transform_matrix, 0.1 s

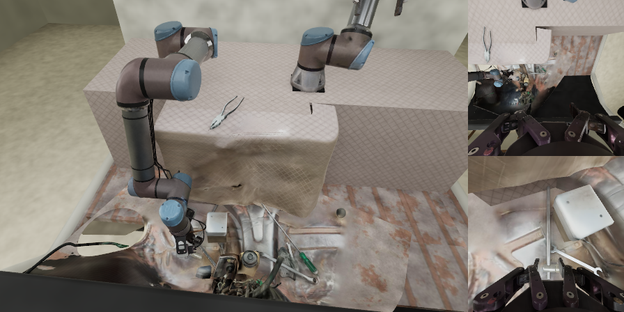R 584 -156 61, -17 6 -98, 32 95 0, 46. L 379 358 893, 46 2 -89, 1 100 3, 88. Camera 1117 82 1113, -71 -7 -70, -10 100 0
right matrix: -0.932 0.322 -0.168 0.584 0.317 0.947 0.056 -0.156 0.177 -0.001 -0.984 0.061; gripper: 0.046
left matrix: -0.889 0.014 0.458 0.379 0.025 1.000 0.018 0.358 -0.457 0.027 -0.889 0.893; gripper: 0.088

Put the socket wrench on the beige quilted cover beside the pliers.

right matrix: -0.932 0.322 -0.168 0.583 0.317 0.947 0.056 -0.155 0.177 -0.001 -0.984 0.045
